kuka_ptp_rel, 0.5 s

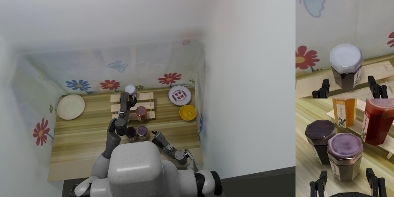R joints -33 23 -17 -115 1 11 19, 307 -39 97, 64 65 -42, 72 -70 0, 72. L joints -11 8 29 -112 -30 49 32, 533 69 238, 89 -16 -42, -18 -98 1, 71. Camera -5 -27 1267, 45 -2 -89, -8 -100 -2

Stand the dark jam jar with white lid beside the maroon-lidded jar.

R: GRIP(72.4)
L: PTP_REL {A1 -5.52, A2 -0.31, A3 2.36, A4 11.23, A5 -0.95, A6 -6.96, A7 -0.88}
L: GRIP(72.4)
